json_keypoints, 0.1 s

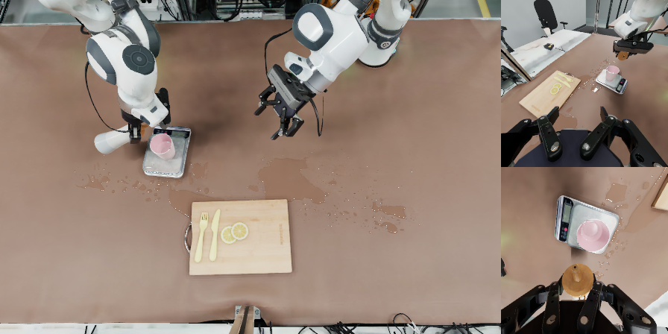R 441 -358 177, 6 -39 -92, 98 20 -2, 52. L 465 60 257, 37 -63 -68, -86 -51 0, 85. Camera 864 34 1036, -33 -2 -94, 0 100 -2
{"right": {"points": [433.8, -311.6, 286.9, 406.2, -365.7, 177.4, 476.3, -351.1, 175.9]}, "left": {"points": [419.8, 134.9, 338.6, 419.6, 32.8, 256.5, 510.0, 86.5, 256.8]}}

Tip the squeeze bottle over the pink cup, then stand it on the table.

{"right": {"points": [453.3, -277.7, 272.6, 451.0, -349.7, 175.4, 482.2, -343.6, 175.3]}, "left": {"points": [419.9, 135.0, 338.6, 419.5, 32.9, 256.5, 510.0, 86.6, 256.7]}}
